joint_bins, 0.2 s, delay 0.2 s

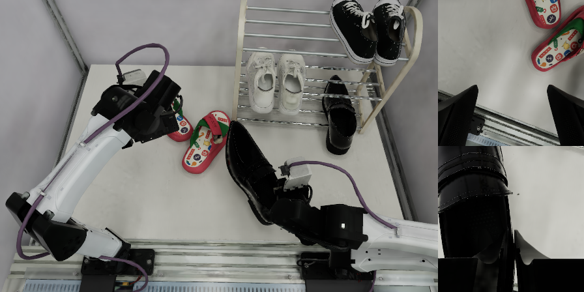R joints 77 48 37 -38 54 40, 164 -133 185, 87 22 -44, 25 -97 2, 7. L joints -34 82 94 -80 -32 -51, 270 209 286, 57 25 -79, 40 -91 1, 86. Camera -170 26 975, 50 1 -86, 2 -100 0

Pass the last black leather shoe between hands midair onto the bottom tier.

102 119 122 129 112 113 0 145 125 128 129 140 147 255
